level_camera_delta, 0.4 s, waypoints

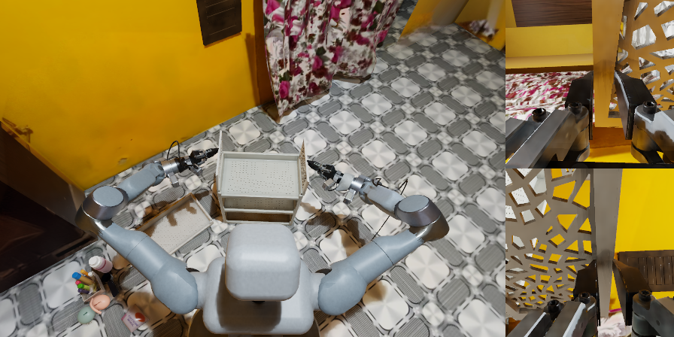R 265 1041 660, -84 1 54, -2 -100 0, 14. L -154 1010 703, 88 4 47, -4 100 0, 16. Camera 1591, 1 86 52, 100 -1 0

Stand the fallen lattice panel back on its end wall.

R500500500500500500486 L491508501500500492484
